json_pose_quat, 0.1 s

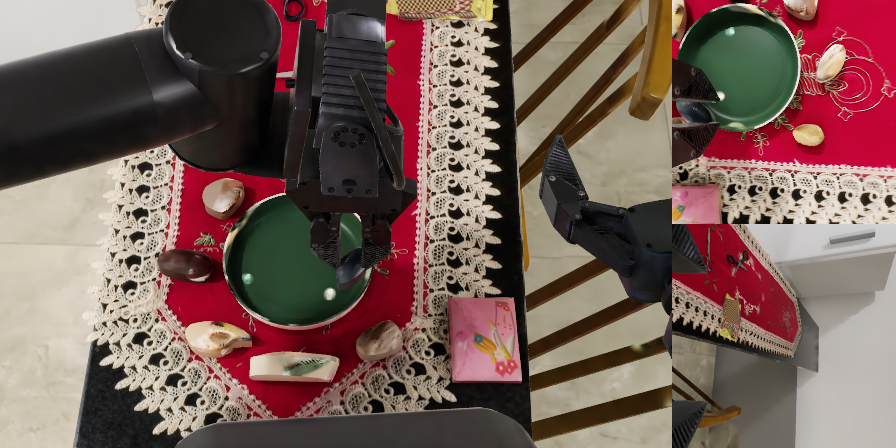R 479 -217 204, 95 15 -25, 15 -99 -2, 103. L 439 -6 70, 0 0 -100, -5 -100 0, 19. Camera 0 -5 879, 50 1 -87, 0 -100 -1
{"right": {"position": [0.479, -0.217, 0.204], "rotation": [0.055, -0.790, -0.056, -0.608], "gripper": 0.103}, "left": {"position": [0.439, -0.006, 0.070], "rotation": [0.000, -1.000, 0.024, 0.002], "gripper": 0.019}}

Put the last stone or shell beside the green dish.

{"left": {"position": [0.461, -0.053, 0.066], "rotation": [0.000, -0.998, 0.068, -0.002], "gripper": 0.000}}
